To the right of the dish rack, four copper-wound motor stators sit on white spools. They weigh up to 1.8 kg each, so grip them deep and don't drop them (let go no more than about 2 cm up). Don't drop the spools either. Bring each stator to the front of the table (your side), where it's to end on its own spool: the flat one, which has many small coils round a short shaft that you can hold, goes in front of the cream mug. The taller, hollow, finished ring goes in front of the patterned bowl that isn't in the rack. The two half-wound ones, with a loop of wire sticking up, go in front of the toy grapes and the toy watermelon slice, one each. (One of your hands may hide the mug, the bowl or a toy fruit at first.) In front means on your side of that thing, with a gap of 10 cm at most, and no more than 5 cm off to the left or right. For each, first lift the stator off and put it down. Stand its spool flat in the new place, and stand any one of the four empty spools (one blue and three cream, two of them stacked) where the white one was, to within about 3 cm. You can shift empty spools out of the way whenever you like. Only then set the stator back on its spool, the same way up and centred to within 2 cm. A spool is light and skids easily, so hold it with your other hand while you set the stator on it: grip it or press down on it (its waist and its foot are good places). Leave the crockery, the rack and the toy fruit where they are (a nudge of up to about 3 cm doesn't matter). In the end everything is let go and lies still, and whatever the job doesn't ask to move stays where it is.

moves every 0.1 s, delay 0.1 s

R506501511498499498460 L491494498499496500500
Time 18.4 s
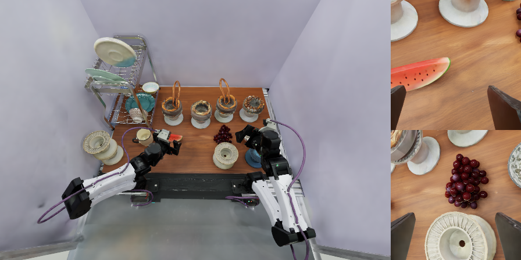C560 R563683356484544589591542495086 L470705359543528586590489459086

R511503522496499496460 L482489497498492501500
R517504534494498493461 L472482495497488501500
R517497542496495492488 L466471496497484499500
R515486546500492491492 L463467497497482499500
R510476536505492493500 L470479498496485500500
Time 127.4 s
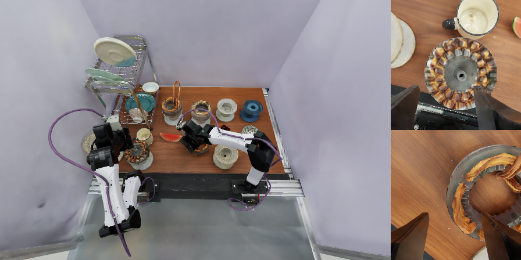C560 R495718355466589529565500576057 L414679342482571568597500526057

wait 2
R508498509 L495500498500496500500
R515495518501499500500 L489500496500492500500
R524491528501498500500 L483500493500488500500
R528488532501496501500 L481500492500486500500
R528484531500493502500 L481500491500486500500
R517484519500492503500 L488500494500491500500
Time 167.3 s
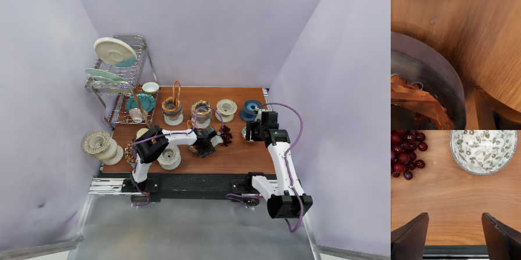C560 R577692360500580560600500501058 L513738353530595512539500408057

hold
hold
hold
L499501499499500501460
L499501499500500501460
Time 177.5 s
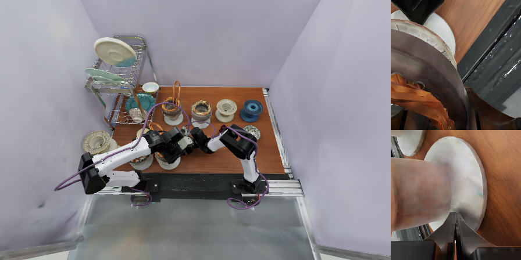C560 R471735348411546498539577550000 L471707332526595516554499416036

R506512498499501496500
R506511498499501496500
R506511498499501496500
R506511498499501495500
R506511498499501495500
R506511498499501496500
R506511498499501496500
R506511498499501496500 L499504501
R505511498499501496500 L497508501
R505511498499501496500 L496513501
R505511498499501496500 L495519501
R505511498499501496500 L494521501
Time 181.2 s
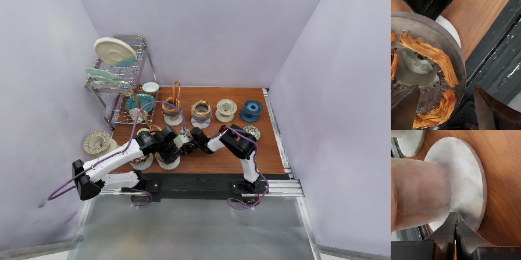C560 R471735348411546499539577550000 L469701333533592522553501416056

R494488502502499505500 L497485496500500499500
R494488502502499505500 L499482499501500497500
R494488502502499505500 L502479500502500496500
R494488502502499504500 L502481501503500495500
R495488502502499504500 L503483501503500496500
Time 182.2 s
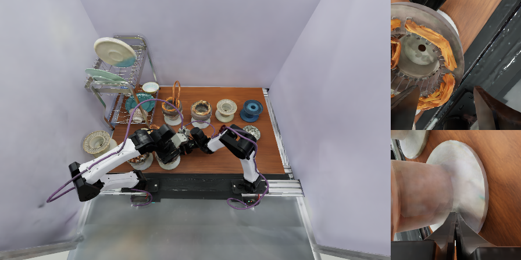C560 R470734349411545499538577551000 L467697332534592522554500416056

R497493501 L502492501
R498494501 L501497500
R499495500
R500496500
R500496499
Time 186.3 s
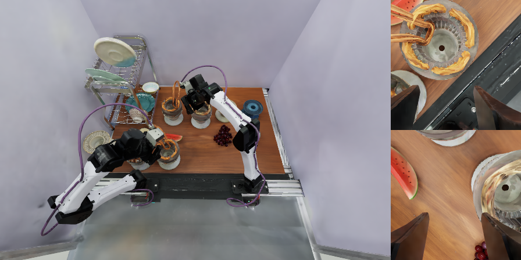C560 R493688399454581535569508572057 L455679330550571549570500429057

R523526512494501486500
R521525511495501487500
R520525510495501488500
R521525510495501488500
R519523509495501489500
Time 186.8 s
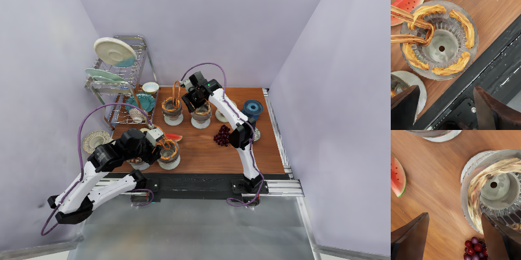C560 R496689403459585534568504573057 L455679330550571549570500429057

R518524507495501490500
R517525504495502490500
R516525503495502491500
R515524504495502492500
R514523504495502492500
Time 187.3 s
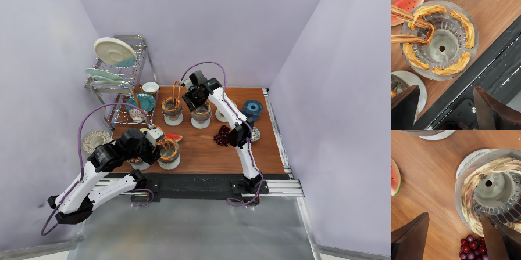C560 R497689404461586534568502573057 L455679330550571549570500429057

R512521503496502493500
R509514502497501495500
R505505500
R502501499
hold
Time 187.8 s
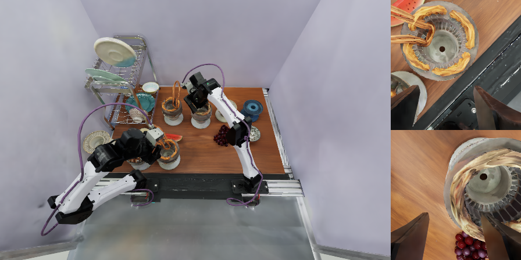C560 R500695405468590531570500572057 L455679330550571550570500429057

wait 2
R500508500499500499500
R500516499498500498500
R500528500496500496500
R498533502496500496500
R496528504498500497500
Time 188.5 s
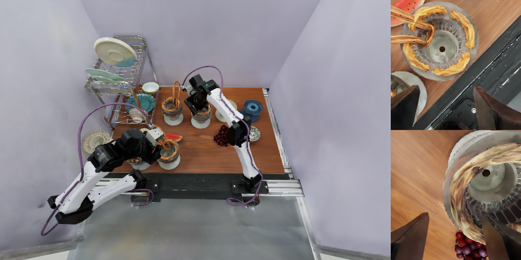C560 R501699404471592527569501572057 L455679330550571550570500429057

R495529504498500497500
R496528503498500497500
R495525503
R496522503499500498500
R496519503
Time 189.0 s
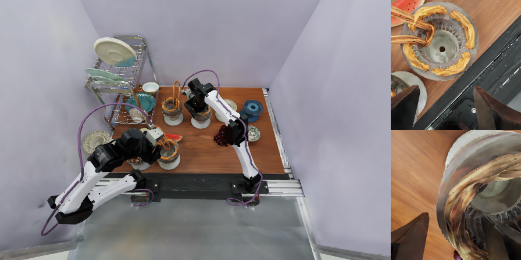C560 R501708405474594524570501572057 L455679330550571550570500429057

R496513503
R496512503499500499500
R496512502
R496513502
R496512501499500499500
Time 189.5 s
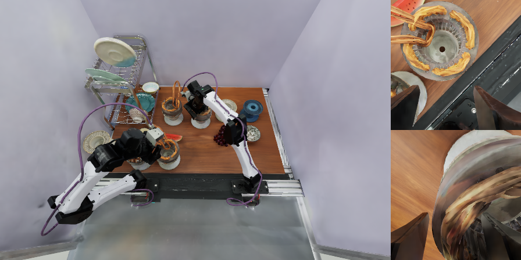C560 R501713405476594523570500571057 L455679330550571550570500429057

R496507501
R496506501
R496506501
R496506501
R496506501
R496506501
R496506501
R496504501
R496497500
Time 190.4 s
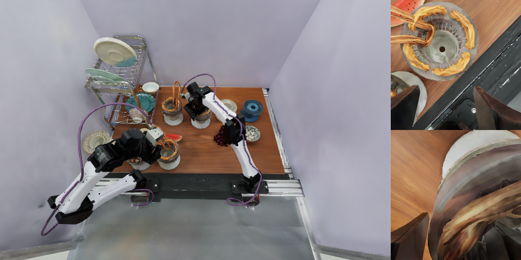C560 R501716406478595521570500571057 L455679330550571550570500429057

R496492500
R496492500
R497492500
R497493500
R497494499
R498494499
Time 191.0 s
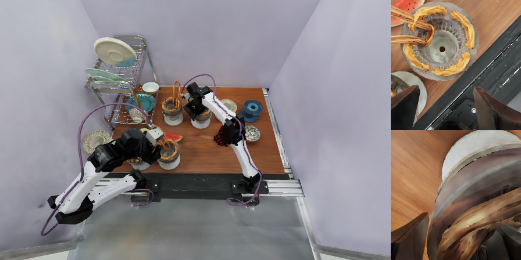C560 R501717406477595522570500571057 L455679330550571550570500429057

R498495499
R499495500
R500495500
R500495500
R500495500
R500495500501500501460
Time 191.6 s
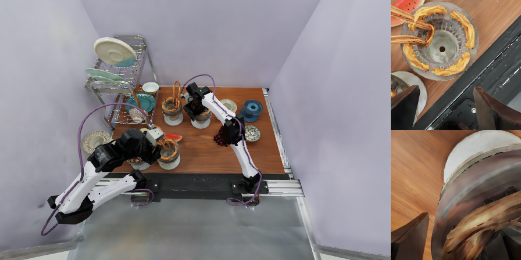C560 R500717406477595522570500571057 L455679330550571550570500429057

R500495500501500501460
R501496499500500500460
R504497497499499499464
R504497497500499499464
R504497497500498498464
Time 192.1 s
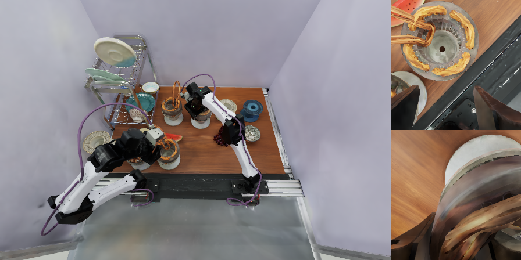C560 R499716406476594523571501571038 L455679330550571550570500429057

R502489502503498499490
R501481506506499500490
R501481506506499500490
R501481506506499500490
R501482505506499500490
R501481505506499500490
R501482505506499500490
R501482505506499500490
R501483505505499501490
R501483505505499501490
R500483506505500501490
R500484506505501502490
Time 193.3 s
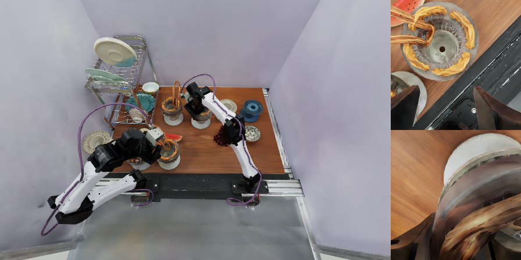C560 R500716406476595522569501572037 L455679330550571550570500429057

R498481509507501503490
R496478513509501504490
R496479513509501504490
R495479513509501504490
R495479513508501504490
R495479513508501505490
R496472511508501505490
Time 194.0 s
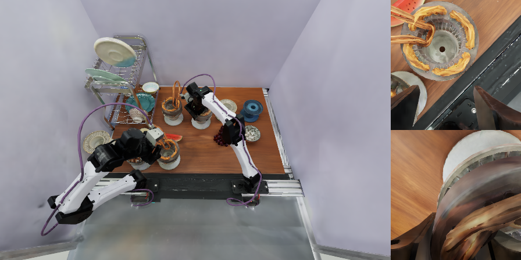C560 R501716405478595521569500572037 L455679330550571550570500429057

R495466511508500505490
R497463502507500506490
R499463493507499506490
R502475479505500505490
R505484467503500504490
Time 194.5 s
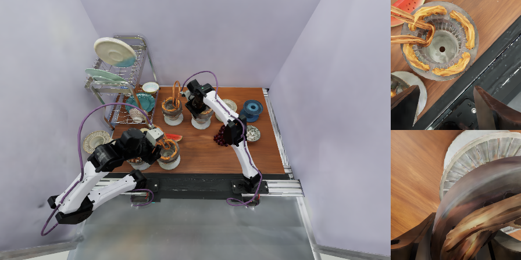C560 R502708402477595522569500573037 L455679330550571550570500429057

R501491474503501504490
R498495476504503505490
R495499480505504505490
R498505477505505505490
R501507471503506503490
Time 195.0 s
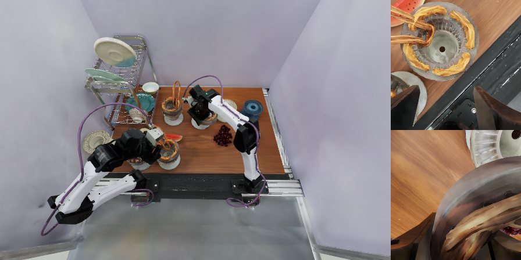C560 R507703386477595520567500574037 L455679330550571550570500429057

R502509469502507503490
R502509470502507503490
R501513471503508503490
R502517471503508503490
R502520472503508502490
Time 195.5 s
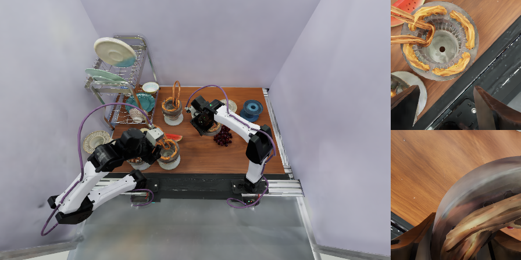C560 R510703370478596519568501573037 L455679330550571550570500429057

R502523472502508502490
R502525472502508501490
R502527474502508501490
R503530473502508500490
R504532472501508500490
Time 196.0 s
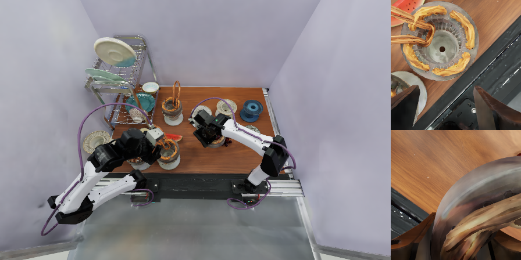C560 R515705352477595521571501571037 L455679330550571550570500429057

R504534474501509500490
R505538474501508499490
R506542476501508499490
R506544479501507498490
R509549482500506498490
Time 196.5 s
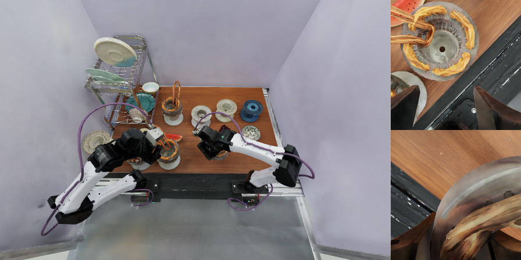C560 R519711336475594523572502569037 L455679330550571550570500429057

R510553486501506497490
R507548494501505497490
R509551500501503496490
R510554506501501497490
R506548509
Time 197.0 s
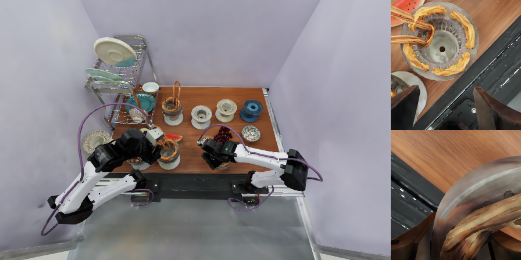C560 R525721329476594523573502569037 L455679330550571550570500429057

R508549509500498496490
R507547509499497495490
R503546509499497496490
R502546506498498496490
R502541503497499495490
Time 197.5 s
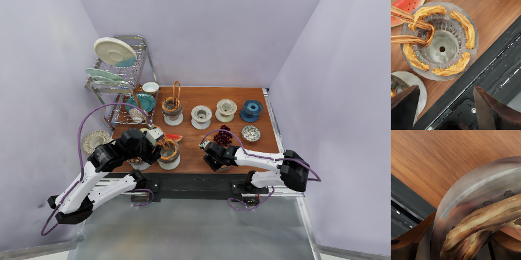C560 R527731330473593525571501571037 L455679330550571550570500429057

R502535502497500495490
R503530501496500495490
R504529501496500495490
R505529500496501494521
R506529499496501494521
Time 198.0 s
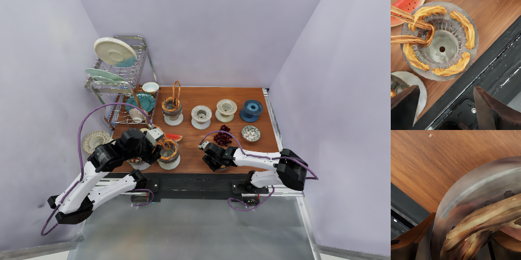C560 R526733331472592526570501572037 L455679330550571550570500429057

R506528498495501494520
R512531489491501491500
R518533482487500488500
R521532479487500488500
R519526480488500490500
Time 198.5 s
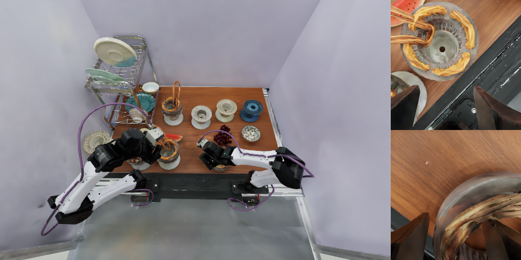C560 R523734336470590532570499571056 L455679330550571550570500429057

R516516483491500492500
R511505488493501495500
R506499493496501497500
R504498496
R502487497500501501500
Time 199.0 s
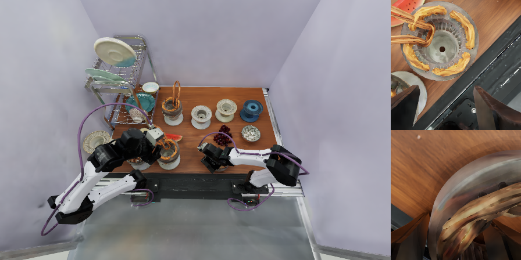C560 R527739332476594524569499572056 L455679330550571550570500429057

R501476498502501503500
R502459497504501505500
R501447498506501507500
R500446499507502506500
R501452498506501505500
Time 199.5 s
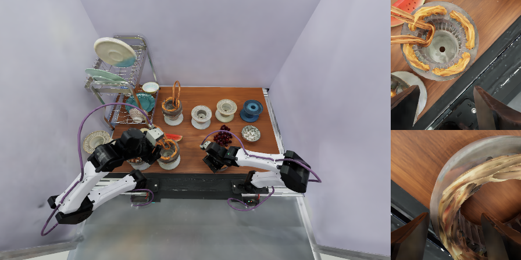C560 R528729331471592527570501572056 L455679330550571550570500429057

R503470497504501501500
R504484498
R502491500
R499491501
R497490502
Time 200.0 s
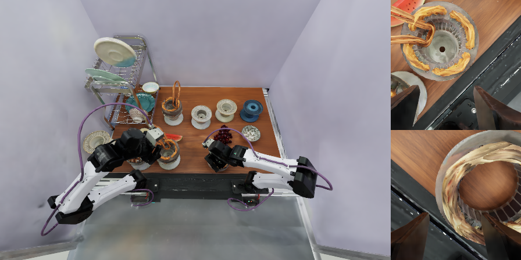C560 R529722330469590529570501572056 L455679330550571550570500429057

R496490503
R495491503
R497494502
R499497501
hold
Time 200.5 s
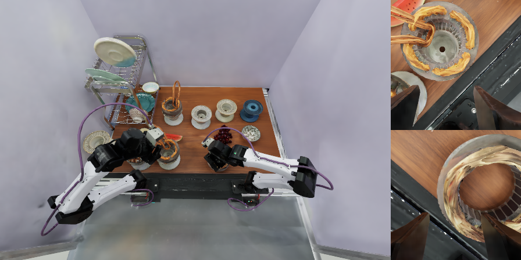C560 R528720330469590531570500571056 L455679330550571550570500429057

hold
hold
hold
R499496511500503500500
R498494521500505500500
R498491535500509500500
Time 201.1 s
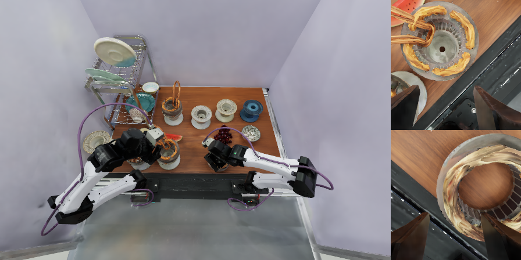C560 R528719331469589532571500570056 L455679330550571550570500429057

R499492543499510500500
R499494541499509499500
R497493540499508500500
R495493540499507501500
R496493543499508501500
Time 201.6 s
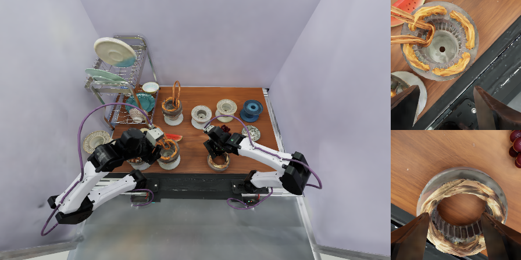C560 R527714347475589538582499557056 L455679330550571550570500429057

R497494546499509501500
R496494545499509501500
R496495544498509501500
R497495544498509500500
R498497544498510500500
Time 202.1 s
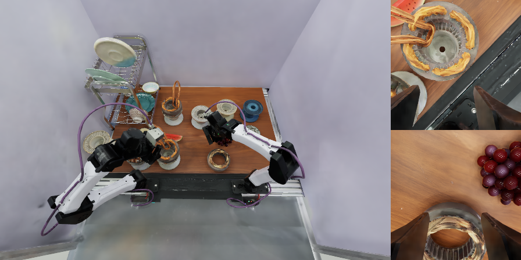C560 R526710365480588542589499545056 L455679330550571550570500429057

R499498543498510500500
R501500543497512500500
R502500544497513500500
R502501544497514499500
R503504544498514499500
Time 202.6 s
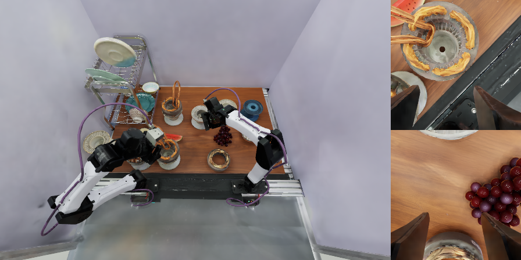C560 R523706383484588544595501533056 L455679330550571550570500429057

R503506544498514498500
R505507543497514498500
R505510542497514498500
R506512536497513498500
R507514529497512498500
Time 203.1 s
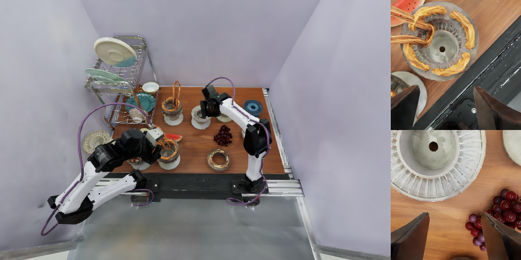C560 R521705401491588547598501518056 L455679330550571550570500429057

R508514523497510498500
R508513518497508498500
R508512515497507498500
R508512513497506498500
R508512512498506498500
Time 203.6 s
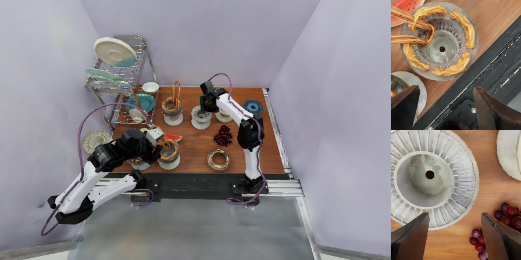C560 R520707410495588547600501509056 L455679330550571550570500429057

R508513511498505498500
R509513511498505498500
R508512512498505498500
R508511511498505498500
R509511507498504498500
